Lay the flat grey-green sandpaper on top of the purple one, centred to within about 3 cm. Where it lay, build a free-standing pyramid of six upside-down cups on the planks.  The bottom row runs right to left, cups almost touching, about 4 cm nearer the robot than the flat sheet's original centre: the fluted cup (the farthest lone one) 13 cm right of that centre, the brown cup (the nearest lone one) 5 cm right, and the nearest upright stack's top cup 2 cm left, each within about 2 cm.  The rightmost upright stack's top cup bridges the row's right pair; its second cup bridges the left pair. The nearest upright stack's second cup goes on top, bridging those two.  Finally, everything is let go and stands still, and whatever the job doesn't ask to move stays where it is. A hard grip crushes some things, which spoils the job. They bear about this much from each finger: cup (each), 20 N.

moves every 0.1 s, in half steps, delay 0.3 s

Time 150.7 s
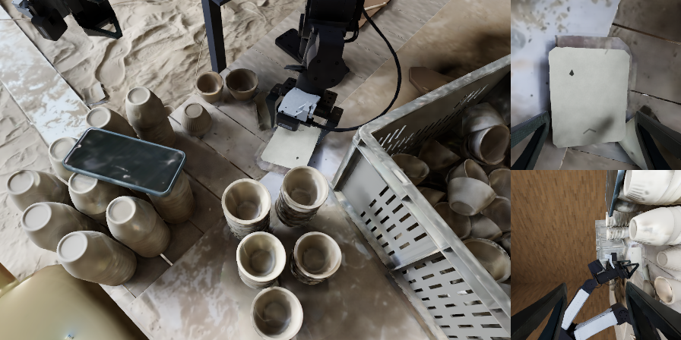C563 R439592367569500428502600502068 L521639340482591463409499542097

L498466501500504500495
L496450505500506500495
L487440509497516499494
L479440520498524501494
L469454540500536500494
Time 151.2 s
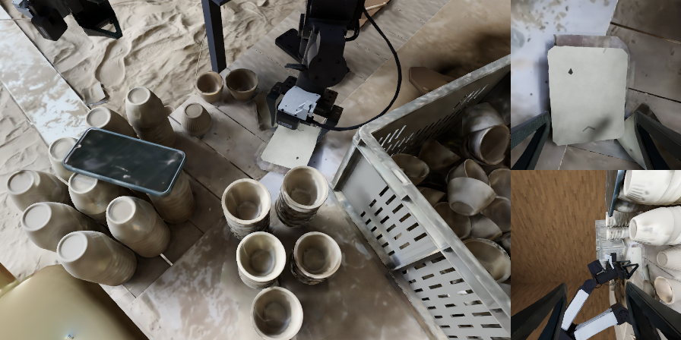C563 R439592367569500428502600502068 L521638340481591463410498543094

L461466551503546501494
L454474557503554501495
L450474559503556501500
L450472559501558502500
L449470557499558503500
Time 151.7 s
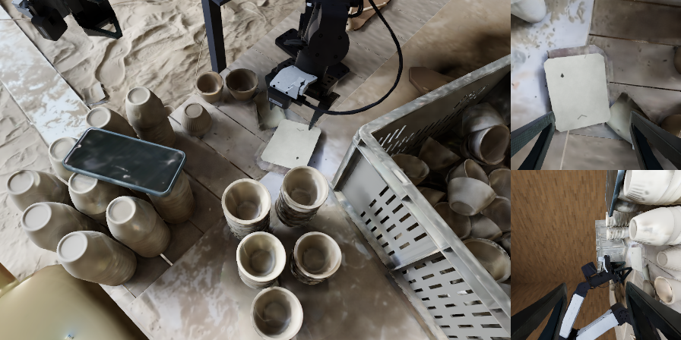C563 R439592367569500428502600502068 L518630345474590465418499557084

L451470556499558503500
L452472558499558503500
L452472558499558503500
L453470560499558503500
L453470560499558503500
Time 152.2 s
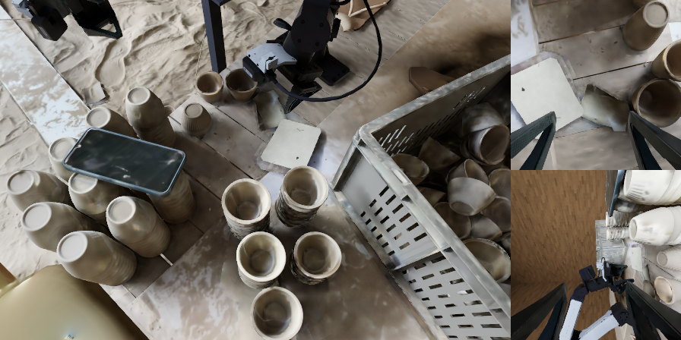C563 R439592367569500428502600502068 L509628355463590477443498582082

L457470555499552503500
L468476542499540503500
L474482537500534504500
L478488530500528504500
L477490529500526504500
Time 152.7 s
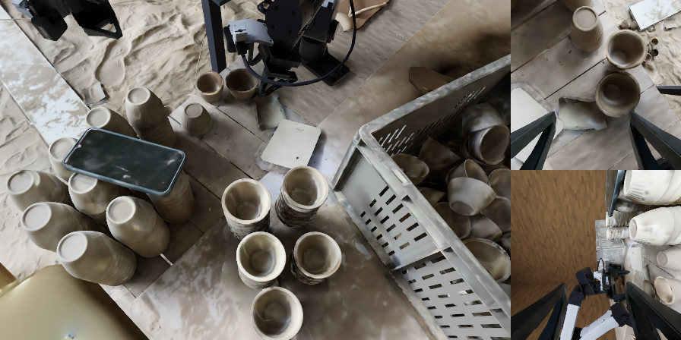C563 R439592367569500428502600502068 L500625365457590491475498597082

L481492524501520502500
L485496519501516502500
L487502518503512501500
L488506516503512501500
L490508515503510501500
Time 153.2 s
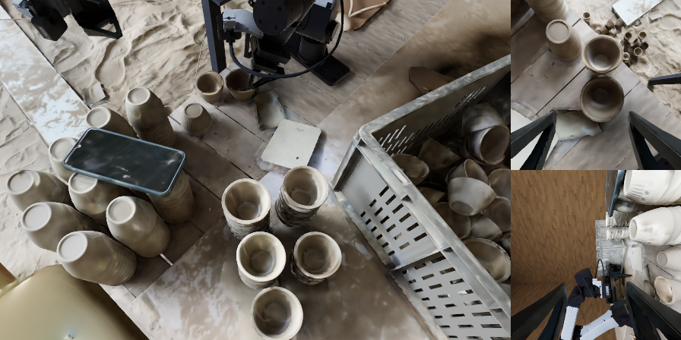C563 R439592367569500428502600502068 L497624369455589496491499600082

L493510513503508501500
L495512512503504501500
L495508512
L497504511
L496500509
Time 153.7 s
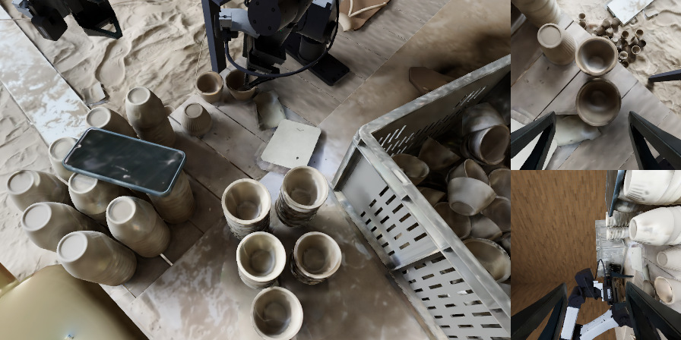C563 R439592367569500428502600502068 L496625370454589498496500600082

L498500508
L498500508
L499500510
L499500510
L499500507
L501500506
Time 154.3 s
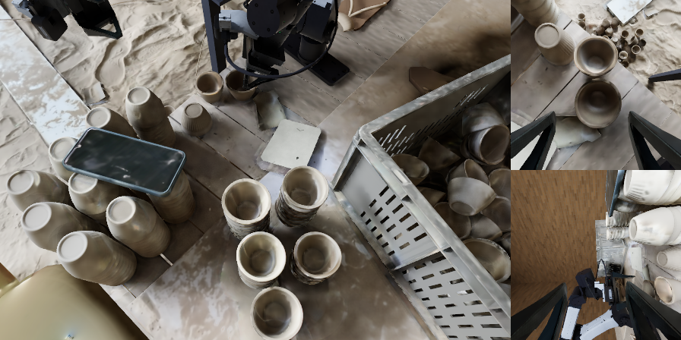C563 R439592367569500428502600502068 L495626370454589498497500600082

L500502504
L502502504
hold
hold
hold
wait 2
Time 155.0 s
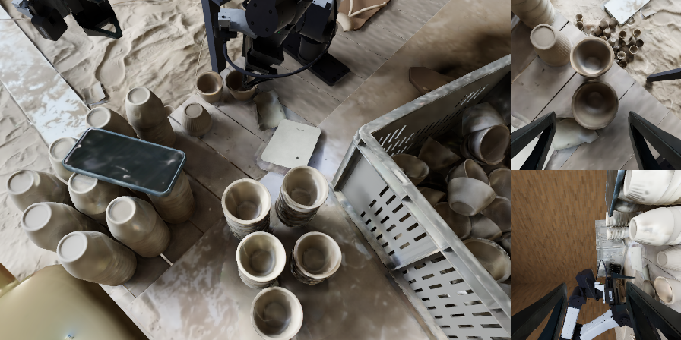C563 R439592367569500428502600502068 L495626371454589500498499600082

L500504500
L498510501
L496522502
L493530499
L488532495
L488528491
L486524487495500503500
L490516485
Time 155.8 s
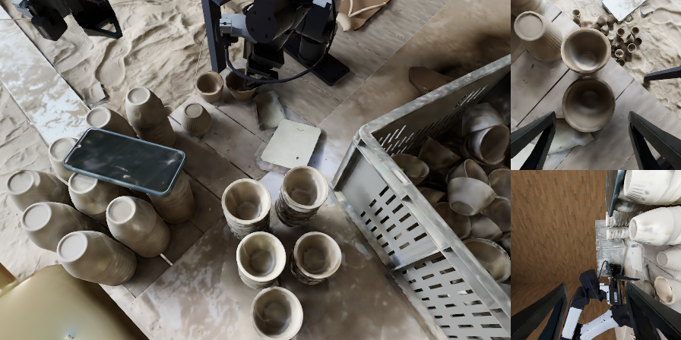C563 R439592367569500428502600502068 L495630373455589502497496600082

L491514487
L492514489
L493518490
L493514490
L493510490
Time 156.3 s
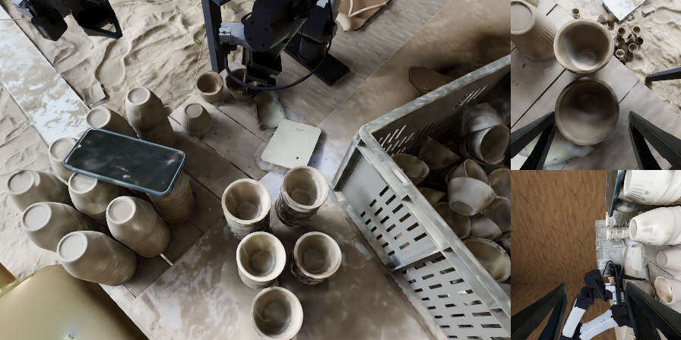C563 R439592367569500428502600502068 L495635373454589502497497600082

L492508489
L495508491
L495506491
L495502491
L495502491
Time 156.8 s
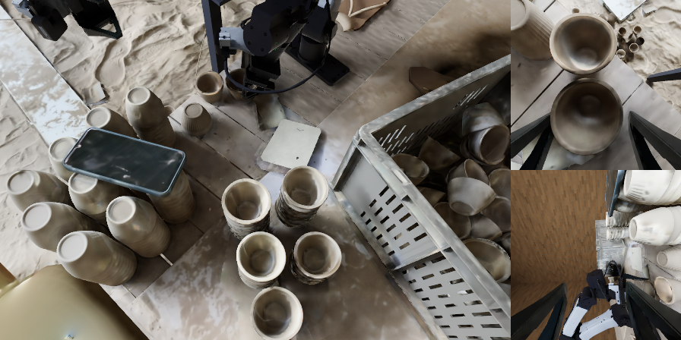C563 R439592367569500428502600502068 L494637373454589502497497600082

L496502493
L496502493
L499502494
L500500496
hold
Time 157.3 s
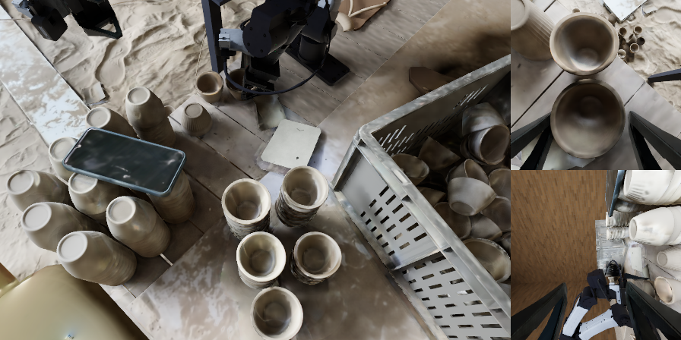C563 R439592367569500428502600502068 L494638373454589501497497600082

hold
hold
hold
hold
hold
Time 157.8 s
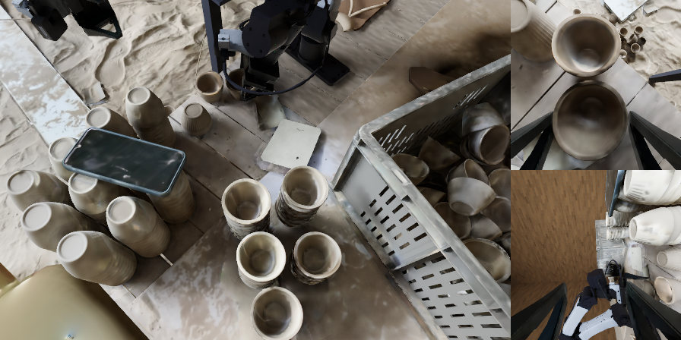C563 R439592367569500428502600502068 L494638372454589501497498600082

L500500500500500500495
L500500500500500500495
L500500500500500500494
L500500500500500500494
L500500500500500500494
L500500500500500500494
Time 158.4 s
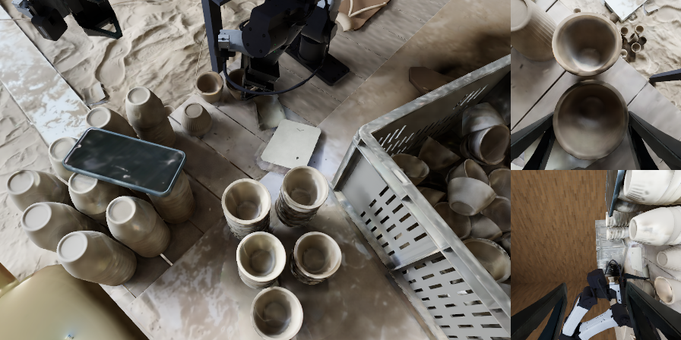C563 R439592367569500428502600502068 L494638372454589500497498600077

hold
hold
hold
hold
hold
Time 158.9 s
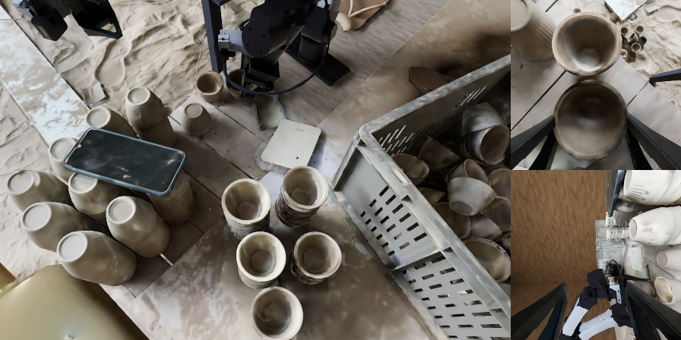C563 R439592367569500428502600502068 L494638372454589500497498600069

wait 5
R512500498 L500492500500500500495
R525500496500498500500 L500482500500500500495
R553500492 L500464500501500502495
R576498486500496500500 L499446498501500502507
R573494488 L494446494
R574490485 L493440495504498507500
R571494484497502504500 L495438498509494509500
R554494486 L494446501509494509500
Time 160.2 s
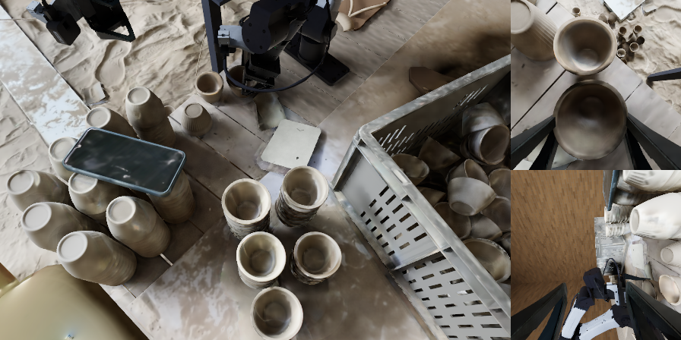C563 R447593366571500430503600504068 L494635373455589501497498600068

R543494488 L487446498516488516500
R529498491 L484452500524482523500
R519502494 L479450495532476530500
R510502497 L474448494537474535500
R508500498 L469446494539474538500
